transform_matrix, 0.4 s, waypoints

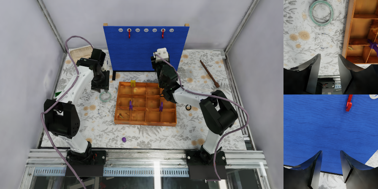R 473 -67 258, 99 12 10, 10 -98 17, 36. L 321 229 159, 28 -4 -96, -2 -100 4, 36. Camera -176 25 981, 50 0 -87, 0 -100 0
right matrix: -0.123 0.101 0.987 0.473 0.157 -0.980 0.120 -0.067 0.980 0.169 0.105 0.258; gripper: 0.036
left matrix: 0.960 -0.023 0.281 0.321 -0.011 -0.999 -0.042 0.229 0.281 0.038 -0.959 0.159; gripper: 0.036

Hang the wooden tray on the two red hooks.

right matrix: 0.308 0.232 0.923 0.471 0.233 -0.959 0.163 -0.073 0.922 0.165 -0.349 0.183
left matrix: 0.999 -0.047 -0.013 0.320 -0.047 -0.999 0.004 0.170 -0.013 -0.003 -1.000 0.078; gripper: 0.035
